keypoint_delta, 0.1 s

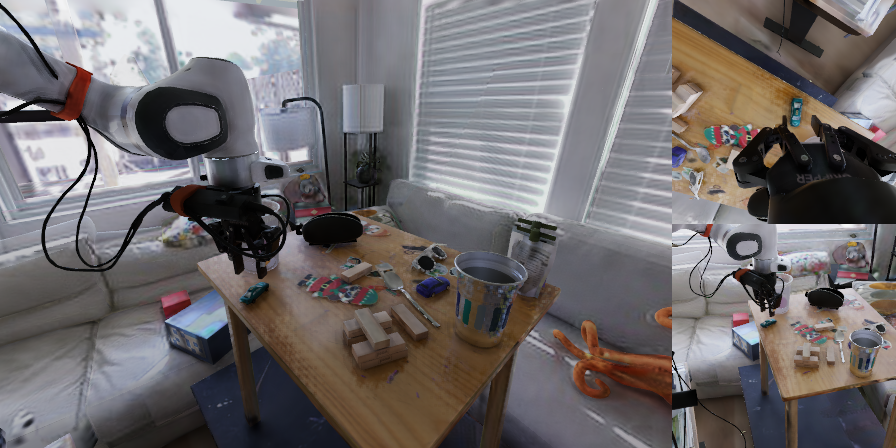R -168 293 494, 1 100 0, -93 1 36, 47. Camera 355, -1 38 92, 100 3 0

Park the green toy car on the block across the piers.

R501507501493500502503500501
